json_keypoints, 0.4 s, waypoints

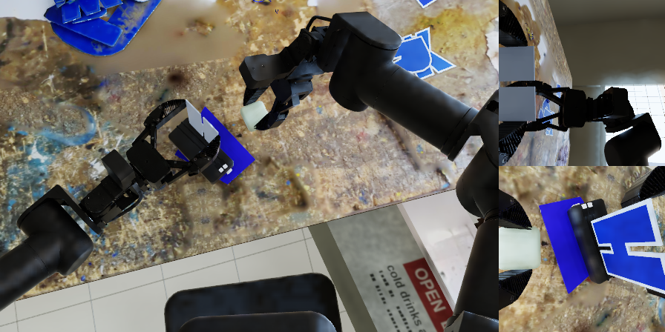R 498 -71 71, -13 48 -87, 96 27 0, 48. L 469 35 158, 58 -81 -6, -82 -58 -2, 88. Camera 157 -8 1046, 23 -3 -97, -14 -99 0
{"right": {"points": [513.6, -128.5, 174.7, 464.6, -80.0, 70.7, 530.4, -61.6, 70.7]}, "left": {"points": [399.6, 132.8, 165.2, 424.7, 4.0, 156.2, 512.8, 66.1, 158.9]}}

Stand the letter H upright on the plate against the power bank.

{"right": {"points": [512.5, -128.4, 174.4, 469.9, -78.1, 70.2, 524.6, -63.3, 70.3]}, "left": {"points": [401.8, 124.2, 159.9, 430.2, -2.0, 156.8, 510.2, 53.4, 159.4]}}
